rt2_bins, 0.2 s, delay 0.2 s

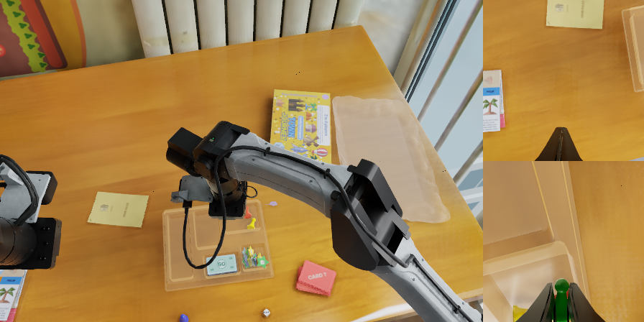R 386 -5 37, 13 -14 -98, 94 -30 16, 11. L 295 304 221, 35 -9 -93, -27 -96 0, 0. Camera -34 85 835, 54 -14 -83, -25 -97 0

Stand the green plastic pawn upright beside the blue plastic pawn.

0 113 142 132 149 112 114 253 128 128 128 128 128 128 255
